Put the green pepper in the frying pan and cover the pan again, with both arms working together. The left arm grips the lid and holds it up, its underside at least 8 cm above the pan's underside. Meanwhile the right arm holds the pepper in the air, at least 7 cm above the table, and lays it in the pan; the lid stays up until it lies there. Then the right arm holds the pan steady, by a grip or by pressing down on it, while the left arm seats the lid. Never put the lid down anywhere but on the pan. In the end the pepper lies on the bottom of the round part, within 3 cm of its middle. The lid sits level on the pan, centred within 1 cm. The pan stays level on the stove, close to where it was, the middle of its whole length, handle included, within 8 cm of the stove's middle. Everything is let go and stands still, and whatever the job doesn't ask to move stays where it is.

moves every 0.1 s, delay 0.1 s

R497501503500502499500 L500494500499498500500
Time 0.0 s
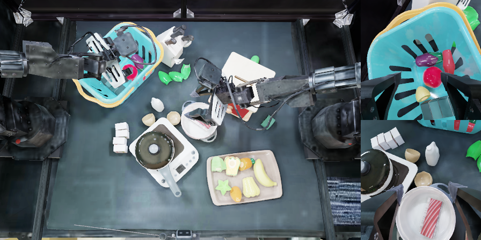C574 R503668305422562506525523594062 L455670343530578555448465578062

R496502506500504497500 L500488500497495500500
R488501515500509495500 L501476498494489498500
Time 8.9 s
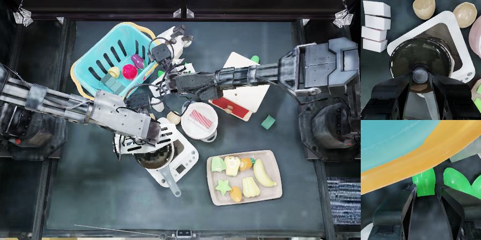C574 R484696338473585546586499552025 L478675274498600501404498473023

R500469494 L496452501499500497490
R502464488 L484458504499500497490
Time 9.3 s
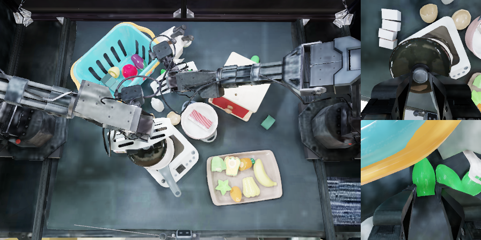C574 R487690337476586546587498550025 L473663275499600501404499473023

R500469478501493503490 L470483507
R499472480501490503490 L466486509
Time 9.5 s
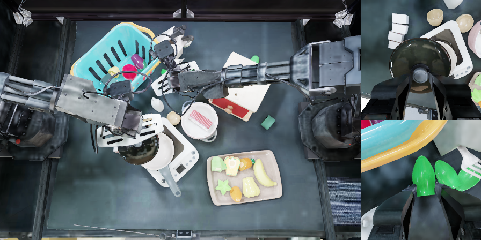C574 R488687334475586545586498552025 L468660276499600501404499473023

R499473481500489503490 L464487510
R496474483500487503490 L463487511
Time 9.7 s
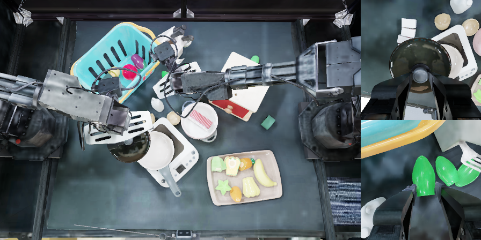C574 R489685332472586544582497557025 L461658277500600501404500473023

R495475484500485503490 L462488511
R494476485500485504490 L462489510
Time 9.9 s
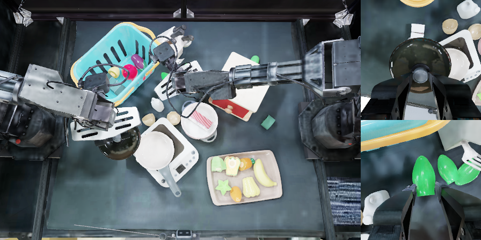C574 R489684330469586541577497564025 L454656279500600501404500472023

R494475486500485504490 L464490510
R494476489500486504490 L467491509
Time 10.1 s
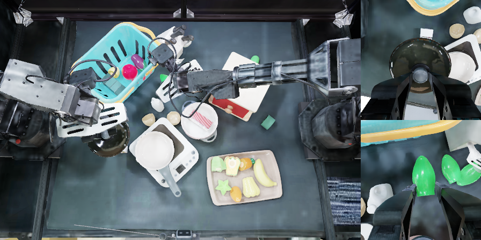C574 R488682328466586538571497570025 L448654280500600500404500473023

R496478490500488504490 L472492508
R496479492500491504490 L478494506
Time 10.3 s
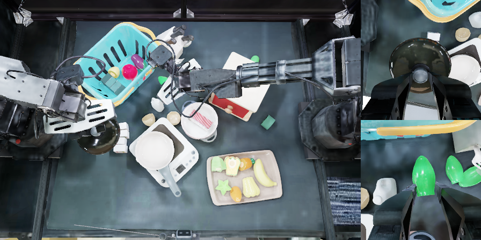C574 R488681326463586535565498576025 L442653281501600500404501472023

R496478493500489504490 L482496506
R496477493500487504490 L485497504
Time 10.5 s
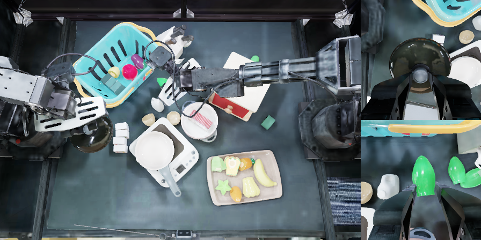C574 R487679325461586532560498580025 L439652282501600500404501472023

R496478492499488504490 L488497504
R497481494499493504490 L493498503
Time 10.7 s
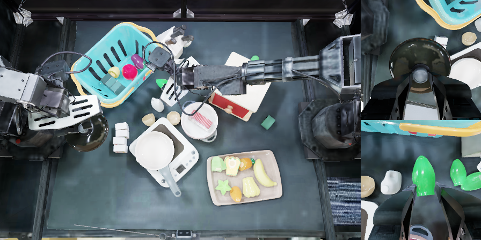C574 R487678324458586528553498585025 L436651282501600500404501472023

R497481494500493504490 L497499502
R497479493500491504490
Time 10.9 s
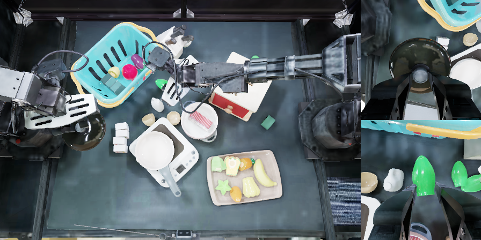C574 R487677324457586526550498587024 L435651283501600500404501472023

R496478493500489504490
R497480495499492504490
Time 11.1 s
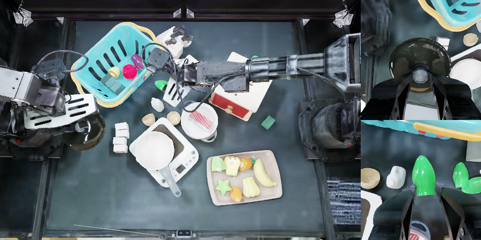C574 R487676323455586523542498591024 L435651283501600500404501472023

R497480494499493504490
R497480495500493504490
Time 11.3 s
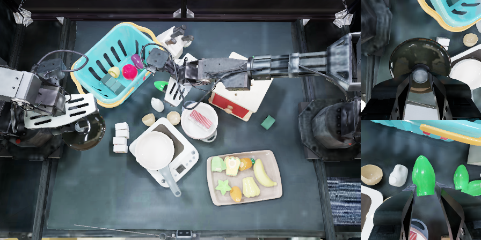C574 R487675322454586521539499592024 L435651283501600500404501472023

R497482495500495504490
R497484496500498504490
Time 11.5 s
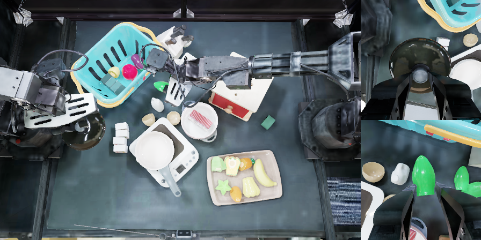C574 R487675322453586519536499593024 L435651283501600500404501472023

R498485497500499504490
R499486498500500503490
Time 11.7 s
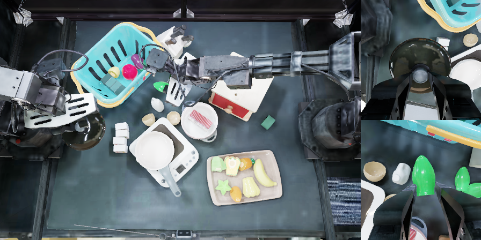C574 R487675322453586519536499593024 L435651283501600500404501472023

R497484498500500504490
R498485499500500504490
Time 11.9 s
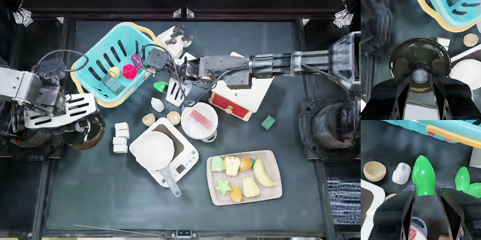C574 R487674322453586519536499593024 L435651283500600500404500472023

R498489498
R499494499
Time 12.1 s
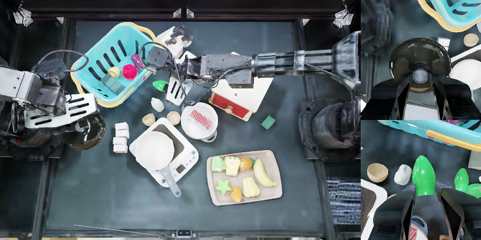C574 R486671321451585519536500593024 L435651283500600500404500472023

R499497500
hold
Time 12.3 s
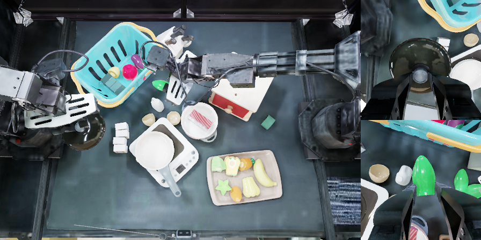C574 R486671321450585519536500593024 L435651283500600500404500472023

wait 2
R500499496500497499490
R499500494501495498490
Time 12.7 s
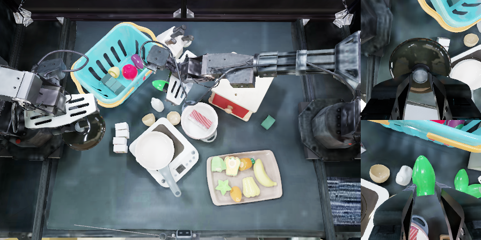C574 R486671321450585518535500594024 L435651283500600500404500472023

R498499487501489497490
R495497480501485496490
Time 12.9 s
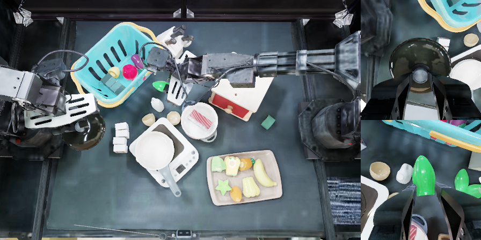C574 R487671320451586516530499595024 L435651283500600500404500472023

R493496475501482495490
R492496471500480494490
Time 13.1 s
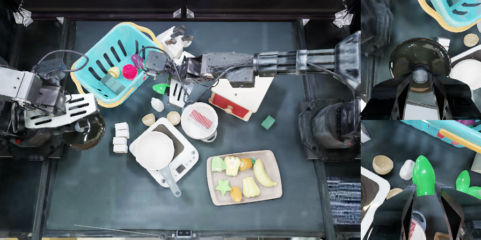C574 R486670317452587512520497598024 L435651283500600500404500472023

R491498469500479494490
R492503469500480493490
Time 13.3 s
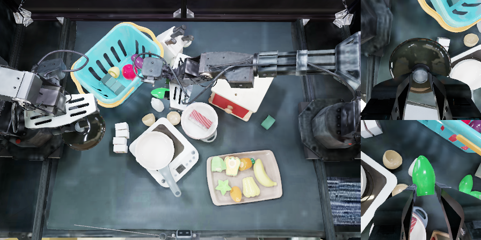C574 R486668313453588507506495600024 L435651283500600500404500472023

R493506469500480493490
R494507470500480492490
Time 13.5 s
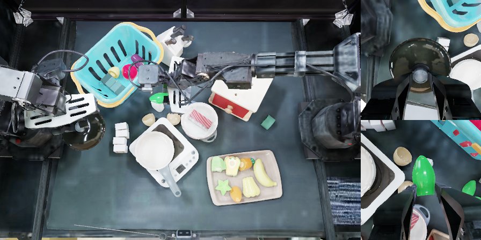C574 R485667309456590502494494600024 L435651283500600500404500472023

R493506469500479492490
R493506470500480492490
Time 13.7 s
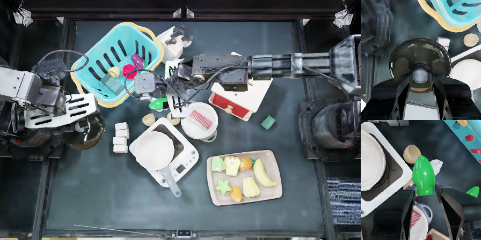C574 R484667304459591498481494598024 L435651283500600500404500472023

R494507469500480492490
R494506469501479492490
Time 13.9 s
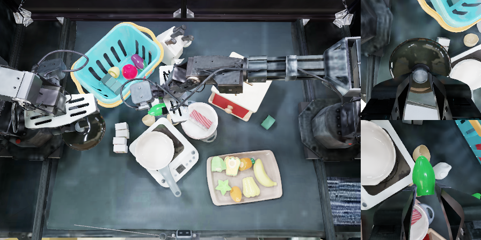C574 R484667300464593494469494595024 L435651283500600500404500472023

R494507469500479492490
R494507468500479492490
